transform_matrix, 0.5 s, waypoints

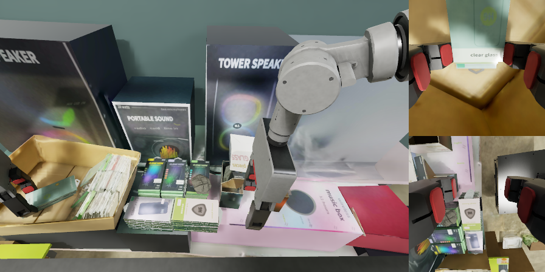R 407 -162 259, 0 0 -100, -99 13 0, 106. L 526 743 56, -1 1 -100, -85 -53 1, 83. Base. Camera 133 1 803, 74 -2 -67, -1 -100 2
right matrix: -0.126 -0.992 -0.002 0.407 -0.992 0.126 -0.001 -0.162 0.001 0.002 -1.000 0.259; gripper: 0.106
left matrix: 0.530 -0.848 -0.010 0.526 -0.848 -0.530 0.005 0.743 -0.010 0.006 -1.000 0.056; gripper: 0.083
base: 0.000 0.000 0.000

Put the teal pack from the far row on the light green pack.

right matrix: -0.126 -0.992 -0.003 0.406 -0.992 0.126 -0.002 -0.162 0.003 0.002 -1.000 0.258
left matrix: 0.526 -0.851 -0.003 0.526 -0.851 -0.526 0.003 0.742 -0.004 0.001 -1.000 0.049; gripper: 0.106
